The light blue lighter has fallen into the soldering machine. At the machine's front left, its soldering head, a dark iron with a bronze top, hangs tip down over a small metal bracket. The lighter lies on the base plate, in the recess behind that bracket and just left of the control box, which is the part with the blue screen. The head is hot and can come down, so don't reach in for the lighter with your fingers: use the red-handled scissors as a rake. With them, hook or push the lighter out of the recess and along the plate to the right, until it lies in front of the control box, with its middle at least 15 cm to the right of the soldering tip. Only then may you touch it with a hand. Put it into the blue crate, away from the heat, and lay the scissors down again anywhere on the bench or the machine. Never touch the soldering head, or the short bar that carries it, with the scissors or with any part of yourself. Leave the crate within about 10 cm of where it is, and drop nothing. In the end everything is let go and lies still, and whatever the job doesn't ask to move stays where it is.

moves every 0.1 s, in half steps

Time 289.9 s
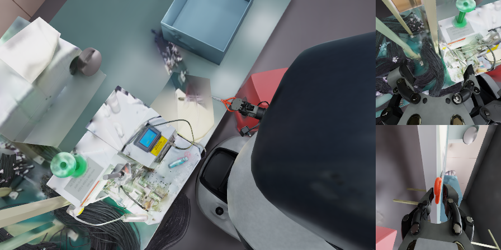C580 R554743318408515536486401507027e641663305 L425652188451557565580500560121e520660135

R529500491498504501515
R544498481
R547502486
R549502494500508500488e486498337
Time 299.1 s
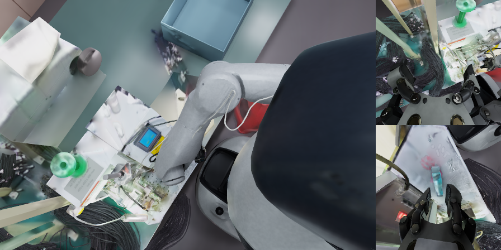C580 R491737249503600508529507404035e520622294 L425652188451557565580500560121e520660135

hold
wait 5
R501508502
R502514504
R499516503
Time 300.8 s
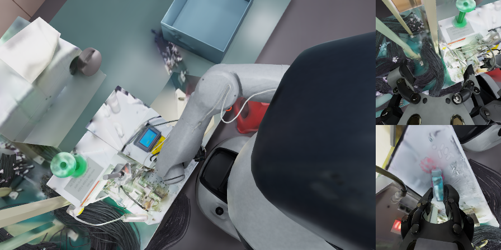C580 R491741250503600509529507405022e522630298 L425652188451557565580500560121e520660135

R502500499499500498485
R500500500500500500488
R498500501500500500492
R499500498500500500492
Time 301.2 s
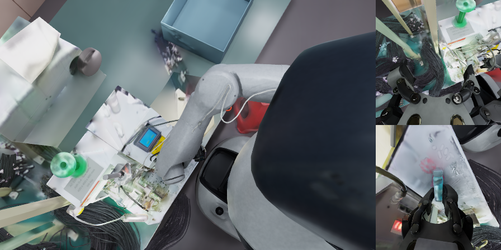C580 R491741250504600509529507405019e522630298 L425652188451557565580500560121e520660135

R500500500500500500492
R506484494498508501490
R511470487496514502490
R517472484494522501490
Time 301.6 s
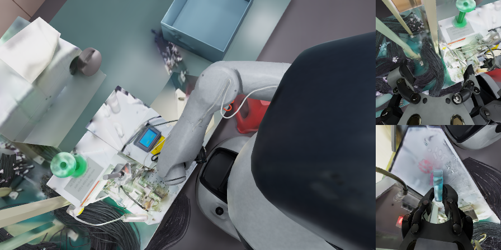C580 R492738248503600507522506403019e523630300 L425652188451557565580500560121e520660135

R519480485494528501490
R526490489494532501490
R531494486494536501490
R537498494495538498490
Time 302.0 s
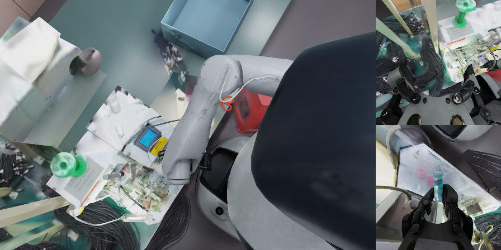C580 R497736246503600503496503400019e525633307 L425652188451557565580500560121e520660135

R542498498495538498490
R541496514498536501490
R544496527501536502490
R553496540501534497490
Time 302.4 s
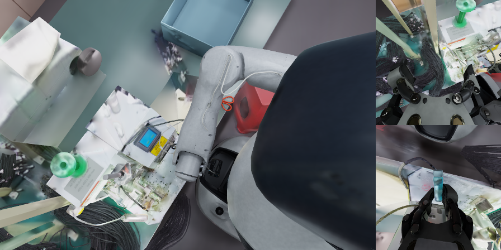C580 R506735248503600500469501405019e526629312 L425652188451557565580500560121e520660135

R556496550500534496490e522494559
R537496535498522496490e513486538
R532494539498518496490
R538492550498524496490
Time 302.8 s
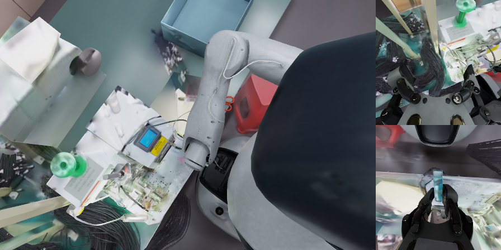C580 R514734257505600498452501412019e529628322 L425652188451557565580500560121e520660135

R546492557499526494490e523470551
R544488558500526496490e519456544
R537484566502524499490
R536484564501526497490
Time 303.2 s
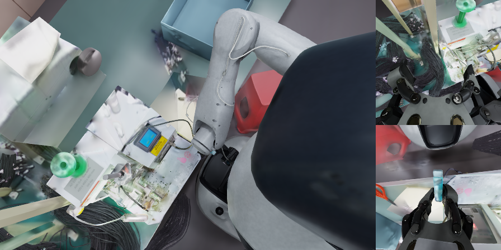C580 R523732268507600496437502422019e535622332 L425652188451557565580500560121e520660135

R536480564501528497490e532456547
R532476565501528497490e533450541
R527474565504524498490
R524474562504526498490
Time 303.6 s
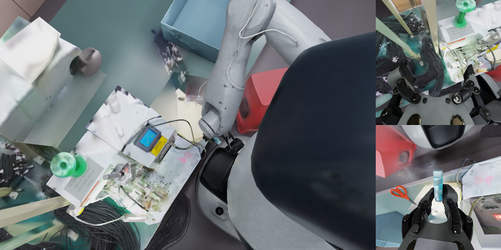C580 R529727280508600495423503436019e543614341 L425652188451557565580500560121e520660135

R527472563504528498490
R522472559504526500490
R522472559503528501490
R521470561502530499490
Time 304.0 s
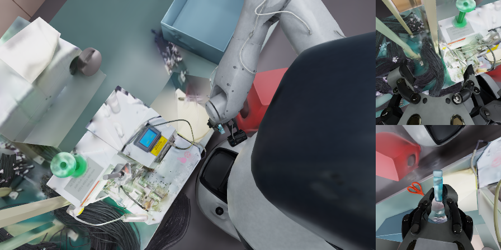C580 R534722292508600496412505452019e554608349 L425652188451557565580500560121e520660135

R521474557504526498490
R513474559503528501490
R510472562502534499490
R505480547502526499490
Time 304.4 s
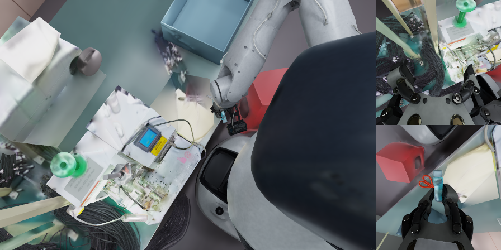C580 R536717303508600496405507471019e567603355 L425652188451557565580500560121e520660135

R498482548501528502490
R497480558500536500490
R489478569501540502490
R486478571501540502490
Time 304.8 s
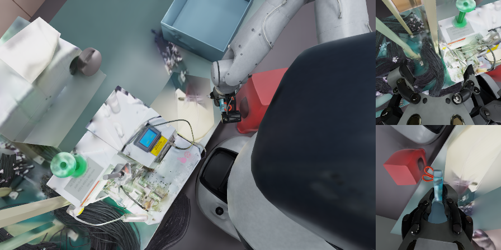C580 R535713315507600494400507494019e578600358 L425652188451557565580500560121e520660135

R487478570500542500490
R485480569501542502490
R483480570501540502490
R485480569501540502490
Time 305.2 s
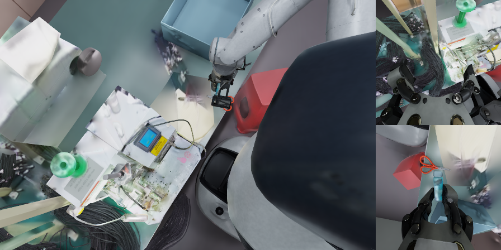C580 R533709328505600492403507523019e588599359 L425652188451557565580500560121e520660135

R486478571503540501490
R486478568500542500490
R485480569501542502490
R486480571501540502490
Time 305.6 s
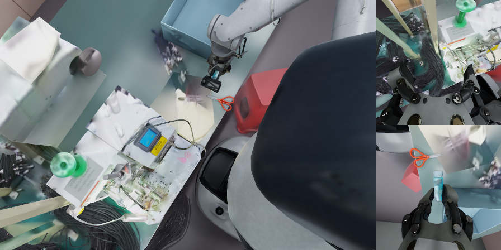C580 R530705342503600491414507550019e594598359 L425652188451557565580500560121e520660135

R489482574501538502490
R493484576503538501490
R498492551500526500490
R499496550500522500490
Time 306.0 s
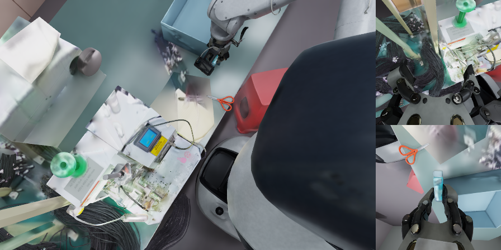C580 R529702354500600491427507568019e597598359 L425652188451557565580500560121e520660135

R504496563500526500490
R503496566500526500490e514514501
R505498565500526500490e513516502
R505502570501528502490
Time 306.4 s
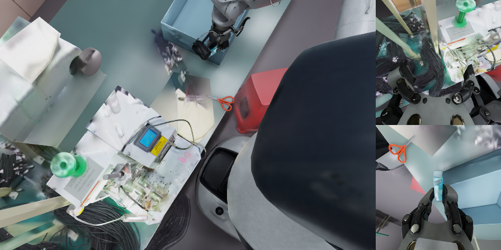C580 R530701365499600491438507579019e599600359 L425652188451557565580500560121e520660135

R508502570500528500490
R508500570500526500490
R508502575502526499490
R507502573500528500490
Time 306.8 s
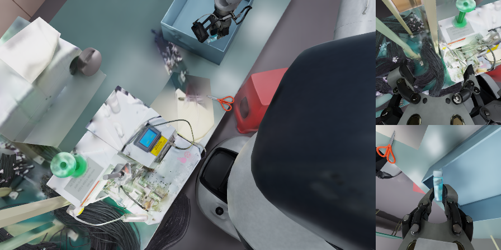C580 R532702382497600491457507590019e598601360 L425652188451557565580500560121e520660135

R509502572500528500490e490514503
R510502574500526500490e488516504
R508502566500524500490
R506502545502516499490
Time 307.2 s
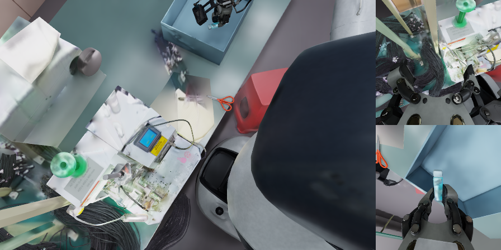C580 R534702395496600492473507596019e595603360 L425652188451557565580500560121e520660135

R503500535502512499490
R502500533500512500490
R503500535500512500490
R502500529500510500490
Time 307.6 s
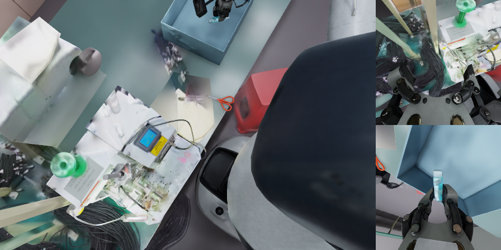C580 R535702402495600492481507598019e592604360 L425652188451557565580500560121e520660135

R501500522500508500490
R498500517501506502490
R499500516501506502490
R499498516500506500490
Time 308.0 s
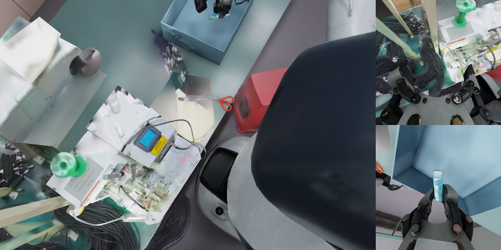C580 R535702406494600493486507599019e590605360 L425652188451557565580500560121e520660135

R499498514500506500490
R499500514500506500490
R500500509
Re504508500
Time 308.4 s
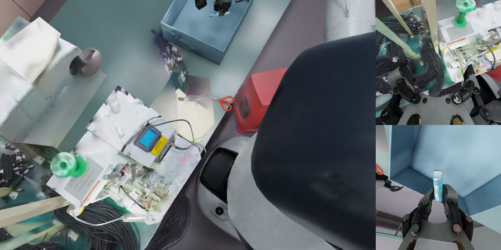C580 R535702408495600493489507599019e589606360 L425652188451557565580500560121e520660135

Re507506501
hold
hold
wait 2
R503530496
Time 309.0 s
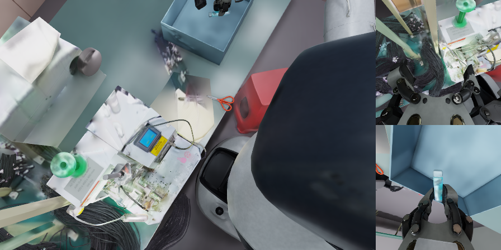C580 R535703408494600493489507599019e589607360 L425652188451557565580500560121e520660135

R503560494
R508568489
R505568493
R503572496
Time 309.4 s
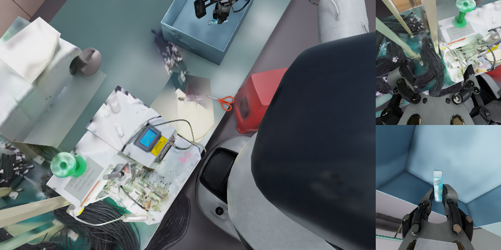C580 R536716407493600493489507599019e585613360 L425652188451557565580500560121e520660135

R503566496
R503566496
R499564498e478550493
R502560495e482550491
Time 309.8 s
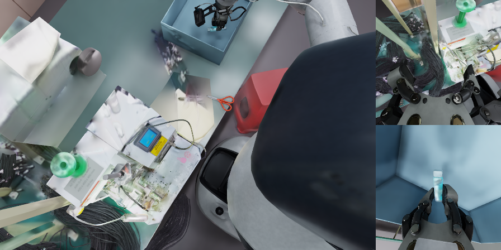C580 R536729407494600493489506599019e580621360 L425652188451557565580500560121e520660135

R499540494
R500532496
R497528499
R498528496
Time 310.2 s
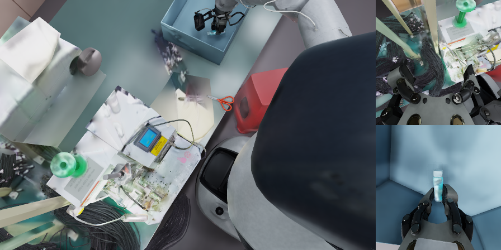C580 R536735407494600493489506599019e577626358 L425652188451557565580500560121e520660135

R498522496
R497518495
R498512496
R496512497
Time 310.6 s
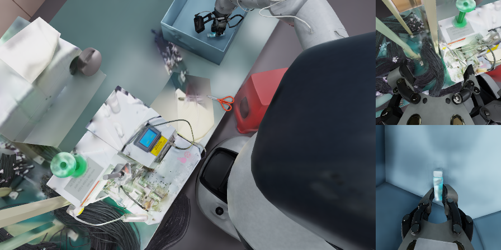C580 R536738407495600493489506599019e575629357 L425652188451557565580500560121e520660135

R496514497
R495516496
R498512496
R496506497
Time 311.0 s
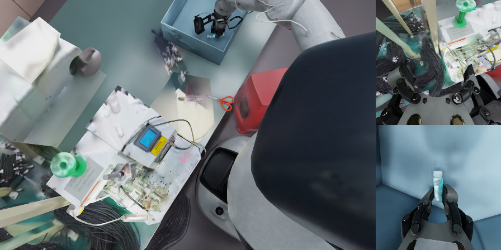C580 R536741407495600493489506599019e574632356 L425652188451557565580500560121e520660135

R496502497
R495502496
R496502497
R496502497
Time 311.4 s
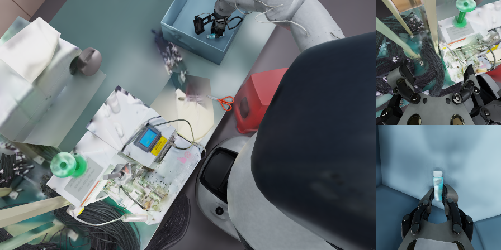C580 R536741407495600493489507599019e574632356 L425652188451557565580500560121e520660135

hold
hold
hold
R499500498500500500524
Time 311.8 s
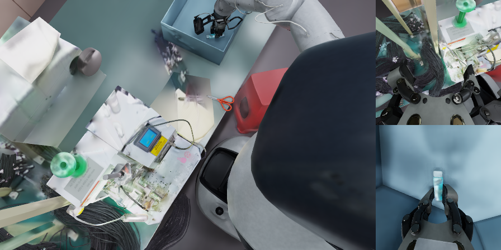C580 R536741407494600493489507599021e574632356 L425652188451557565580500560121e520660135

R500500500500500500524
R500500500500500500518
hold
hold
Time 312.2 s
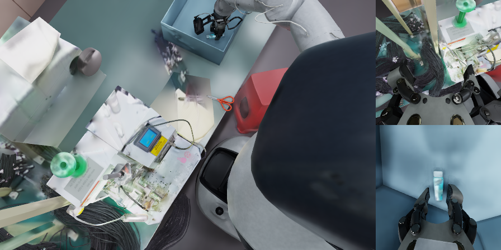C580 R536741407494600493489507599041e574631356 L425652188451557565580500560121e520660135

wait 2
R500470500
R502440499
R500416504
R500408504
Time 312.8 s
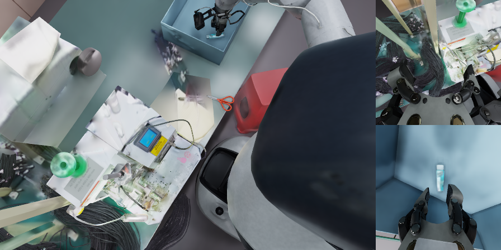C580 R536729406495600492489507599042e580622359 L425652188451557565580500560121e520660135

R499398503
R499394503
R497392504e561462504
R497392504e559474500
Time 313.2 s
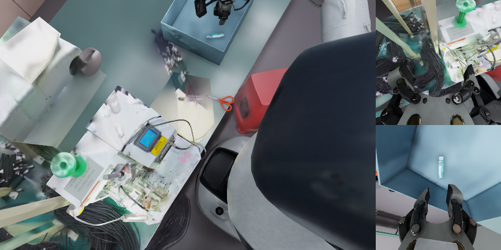C580 R537708406496600493489507599042e590612361 L425652188451557565580500560121e520660135

R495434503
R494476501
hold
hold
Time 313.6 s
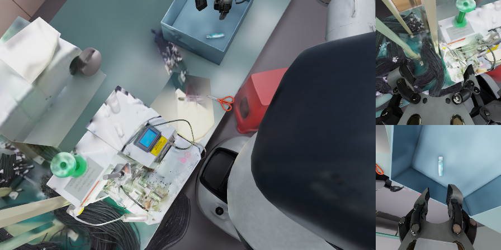C580 R536703407494600493489507599042e594611361 L425652188451557565580500560121e520660135

hold
hold
hold
hold
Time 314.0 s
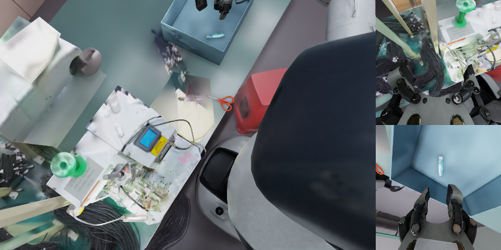C580 R536703407494600493489507599042e594611361 L425652188451557565580500560121e520660135

hold
hold
hold
hold
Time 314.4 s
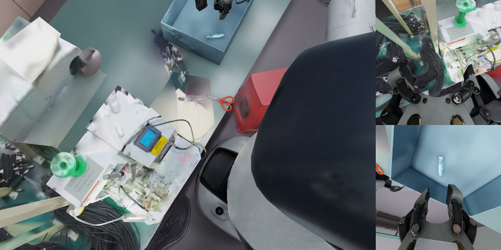C580 R536703406494600493489507599042e594611361 L425652188451557565580500560121e520660135

hold
hold
hold
hold
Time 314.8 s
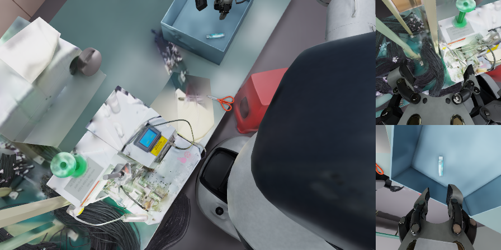C580 R536703406494600493489507599042e594611361 L425652188451557565580500560121e520660135

done
